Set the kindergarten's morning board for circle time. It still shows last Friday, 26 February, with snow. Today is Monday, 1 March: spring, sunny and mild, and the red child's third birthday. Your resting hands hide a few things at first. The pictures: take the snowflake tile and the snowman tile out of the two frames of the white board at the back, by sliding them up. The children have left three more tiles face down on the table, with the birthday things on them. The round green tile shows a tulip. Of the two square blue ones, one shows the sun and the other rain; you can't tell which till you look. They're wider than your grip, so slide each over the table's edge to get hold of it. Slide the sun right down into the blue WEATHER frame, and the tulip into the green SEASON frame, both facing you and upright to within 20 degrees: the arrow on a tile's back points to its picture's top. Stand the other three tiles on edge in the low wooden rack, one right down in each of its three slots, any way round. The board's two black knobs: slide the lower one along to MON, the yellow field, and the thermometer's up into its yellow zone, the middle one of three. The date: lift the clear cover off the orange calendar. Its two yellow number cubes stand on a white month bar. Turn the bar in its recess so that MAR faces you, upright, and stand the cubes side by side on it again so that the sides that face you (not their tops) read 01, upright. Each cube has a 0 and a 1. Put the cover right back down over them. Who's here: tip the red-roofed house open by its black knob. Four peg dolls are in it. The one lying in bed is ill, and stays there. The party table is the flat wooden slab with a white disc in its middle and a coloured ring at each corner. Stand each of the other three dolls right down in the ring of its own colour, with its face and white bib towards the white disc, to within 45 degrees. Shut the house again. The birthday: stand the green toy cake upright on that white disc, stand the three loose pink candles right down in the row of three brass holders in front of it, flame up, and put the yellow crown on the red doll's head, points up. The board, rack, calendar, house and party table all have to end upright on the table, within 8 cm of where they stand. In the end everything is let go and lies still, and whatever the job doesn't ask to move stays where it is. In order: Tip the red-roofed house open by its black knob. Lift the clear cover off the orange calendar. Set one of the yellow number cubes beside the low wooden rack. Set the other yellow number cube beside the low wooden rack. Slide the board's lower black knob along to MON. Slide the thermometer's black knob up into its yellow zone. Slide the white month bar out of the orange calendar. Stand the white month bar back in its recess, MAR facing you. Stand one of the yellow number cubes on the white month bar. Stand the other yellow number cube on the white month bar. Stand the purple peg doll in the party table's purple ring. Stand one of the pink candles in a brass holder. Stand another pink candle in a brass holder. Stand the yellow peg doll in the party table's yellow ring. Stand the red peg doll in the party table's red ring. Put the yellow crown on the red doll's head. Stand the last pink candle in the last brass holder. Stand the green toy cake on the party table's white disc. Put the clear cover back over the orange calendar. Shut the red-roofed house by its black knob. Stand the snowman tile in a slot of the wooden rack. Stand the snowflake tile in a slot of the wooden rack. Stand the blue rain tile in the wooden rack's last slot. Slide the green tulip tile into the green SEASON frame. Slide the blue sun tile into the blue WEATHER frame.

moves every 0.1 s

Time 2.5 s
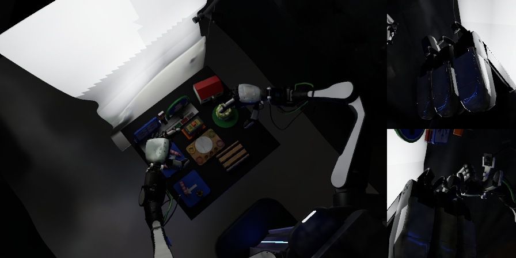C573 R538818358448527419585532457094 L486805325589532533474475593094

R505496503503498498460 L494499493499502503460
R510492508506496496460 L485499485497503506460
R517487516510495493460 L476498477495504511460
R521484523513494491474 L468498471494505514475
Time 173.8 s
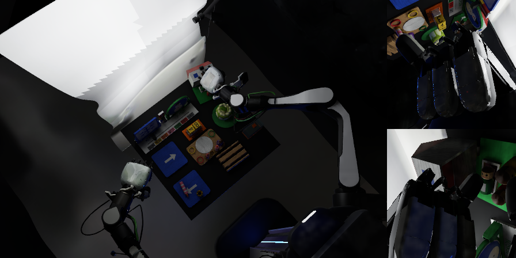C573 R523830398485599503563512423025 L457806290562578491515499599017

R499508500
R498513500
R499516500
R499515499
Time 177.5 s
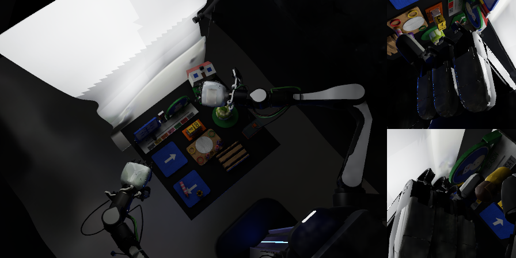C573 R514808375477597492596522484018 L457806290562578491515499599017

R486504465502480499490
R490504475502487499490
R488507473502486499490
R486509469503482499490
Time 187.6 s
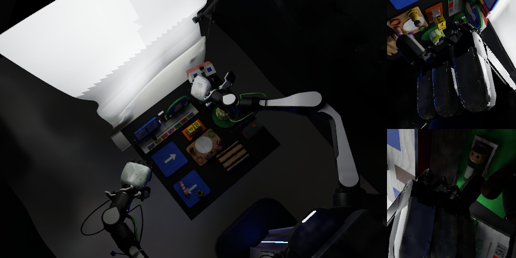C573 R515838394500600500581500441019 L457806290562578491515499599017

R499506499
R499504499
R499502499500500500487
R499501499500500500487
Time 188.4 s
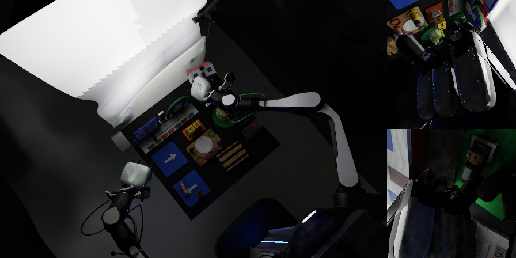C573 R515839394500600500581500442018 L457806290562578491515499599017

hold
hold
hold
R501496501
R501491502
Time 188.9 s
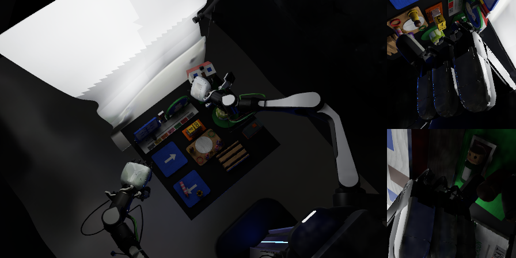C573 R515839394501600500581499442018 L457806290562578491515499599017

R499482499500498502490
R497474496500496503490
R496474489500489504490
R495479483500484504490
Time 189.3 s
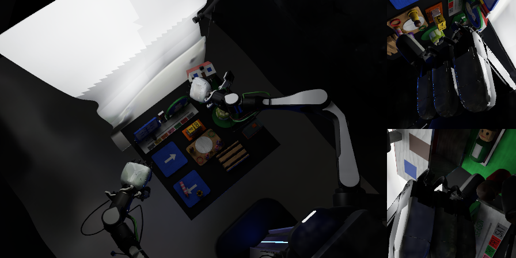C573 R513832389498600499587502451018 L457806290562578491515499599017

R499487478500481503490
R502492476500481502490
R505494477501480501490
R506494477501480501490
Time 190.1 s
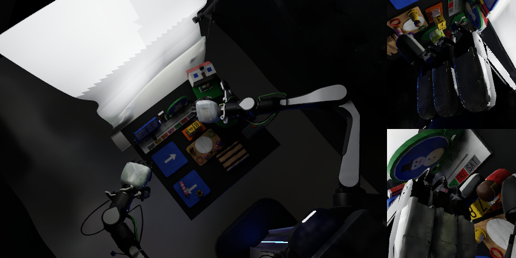C573 R513829368495600498600505505018 L457806290562578491515499599017

R506497479502480500490
R506497480502480500490
R505498482502480500490
R503498484502480501490
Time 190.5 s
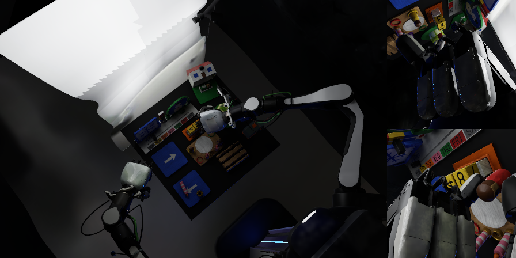C573 R514828359495600500594505534018 L457806290562578491515499599017

R499497482502480501490
R497496479501480501490
R495496479502480502490
R494496479502480502490
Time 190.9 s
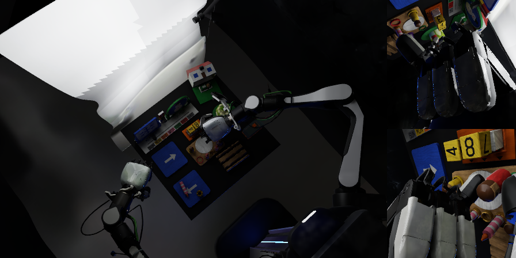C573 R514827352494600501581505558018 L457806290562578491515499599017

R493497478501479501490
R492496478501479501490
R491496478502479502490
R490497477502479502490
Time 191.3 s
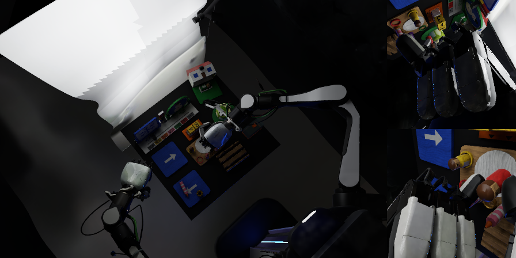C573 R512827343492600501561504579018 L457806290562578491515499599017

R490498476501479501490
R489499475501479500490
R489500474501479500490
R488501473501479500490
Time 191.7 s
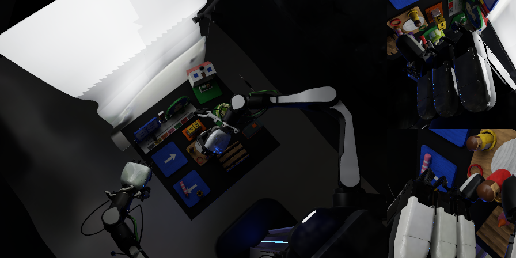C573 R509827335492600500537503593018 L457806290562578491515499599017

R489503473501479499490
R489504472501479499490
R490507472501480498490
R491509474500482497490
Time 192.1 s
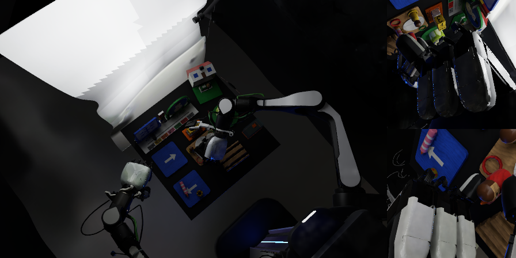C573 R507830326495600500511501599018 L457806290562578491515499599017

R492508479500486497490
R494508485500491498490
R496508489500494498490
R498508493500495498490
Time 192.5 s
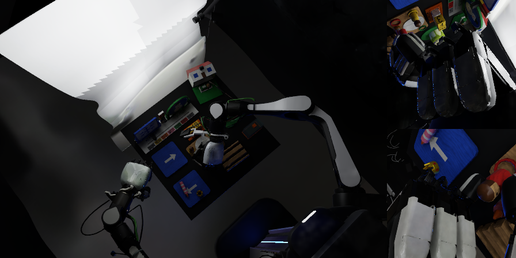C573 R505832321498600499500501600018 L457806290562578491515499599017

R499508495501496498490
R500507496501497499490
R499506495500497499490
R500505497
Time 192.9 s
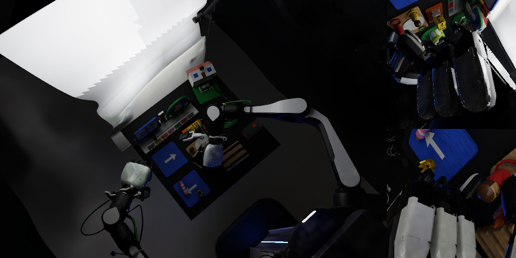C573 R505835319500600500496500600018 L457806290562578491515499599017

R499504499
R499504500
R499502501
hold
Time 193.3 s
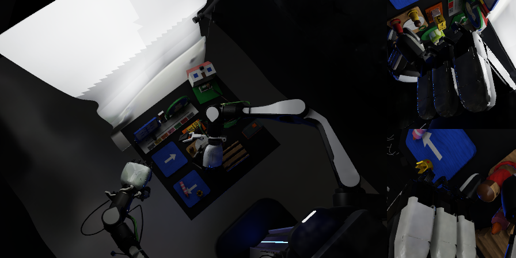C573 R505837319500600500495500600018 L457806290562578491515499599017

hold
hold
R500501501
R500503501
R500504500
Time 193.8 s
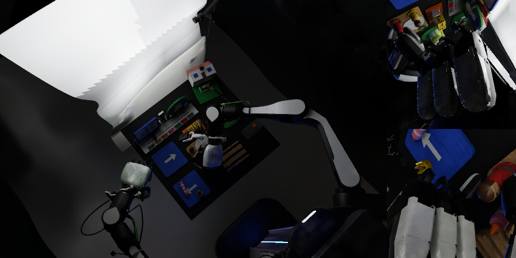C573 R505837320500600500495500600018 L457806290562578491515499599017

R501506500
R500505500
R500505500
R499504499
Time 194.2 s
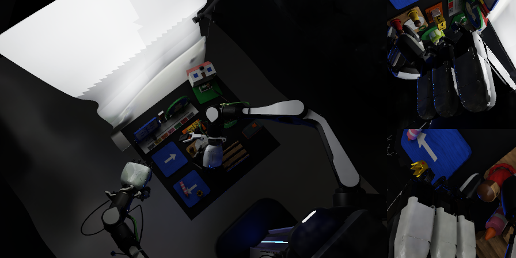C573 R505839320500600500495500600018 L457806290562578491515499599017

R500503499
hold
hold
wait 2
R500501500500500499514
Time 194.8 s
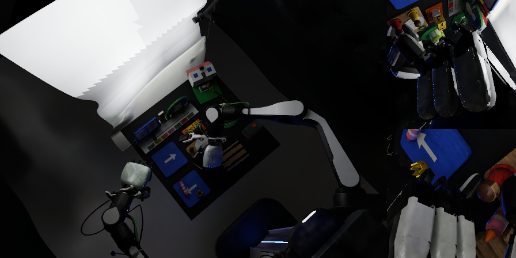C573 R505839319500600500495500600018 L457806290562578491515499599017

R500501500500500499510
R500501499500500500507
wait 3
R500496502
R501491504
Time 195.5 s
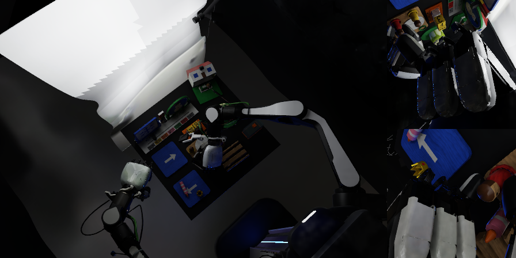C573 R505839319500600500495500600019 L457806290562578491515499599017

R501479501501500499500
R501469496500500498500
R497468483499500496516
R497476473499501493516
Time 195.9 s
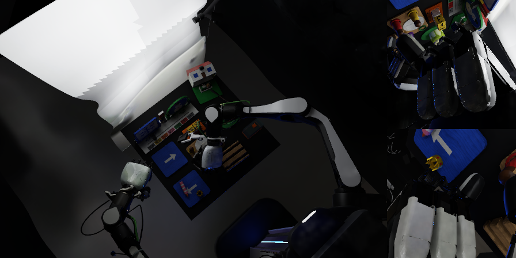C573 R506831316508600500497500600024 L457806290562578491515499599017

R496482469500500493513
R495490462500499491509
R495495459500500489507
R495497460499500490506
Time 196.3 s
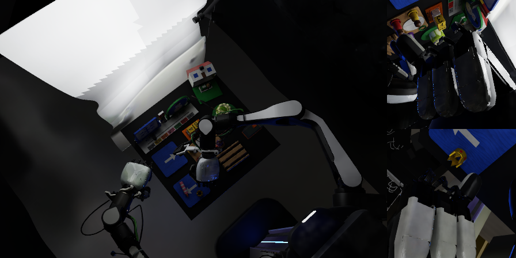C573 R506829304524597500500500600031 L457806290562578491515499599017

R496501462499499491505
R497505467500500491500
R497506473500500493500
R498505477499499494500
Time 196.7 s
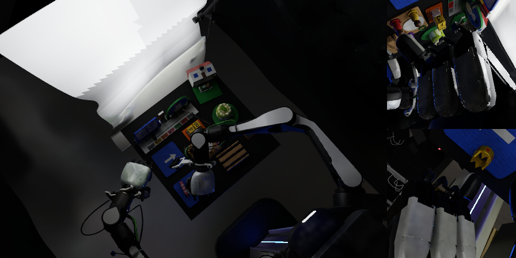C573 R505831293535594500501500600031 L457806290562578491515499599017

R499504481499499495500
R498502488500500497500
R499502490500500498500
R499502492500500498500
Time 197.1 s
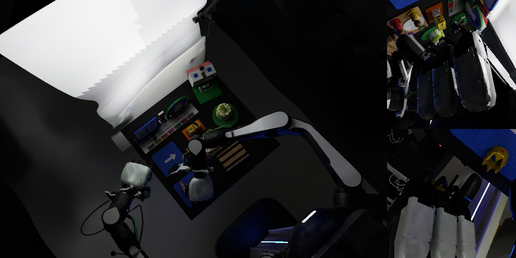C573 R505832288539592500501500600031 L457806290562578491515499599017

R499503493
R499503493499500498500
R499503494499500497500
R500503494
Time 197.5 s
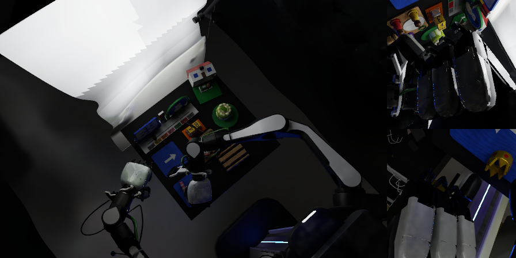C573 R504835286542591500502499600031 L457806290562578491515499599017

R500501495
R500499497
R499498499
R499497500
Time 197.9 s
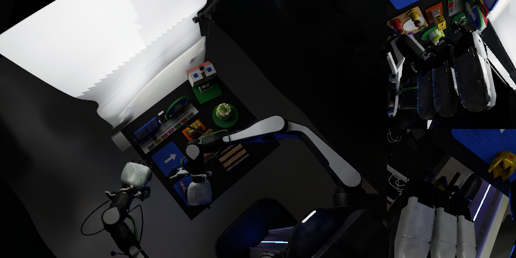C573 R505835285542591500501500600031 L457806290562578491515499599017

R500498500
hold
R500504500
R499508500
R499507500
R501508499
R500508499
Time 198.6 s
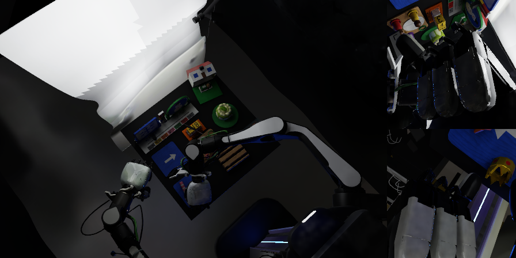C573 R504838285543591499502500600031 L457806290562578491515499599017

R500508499
R500508499
R501507498
R501506499
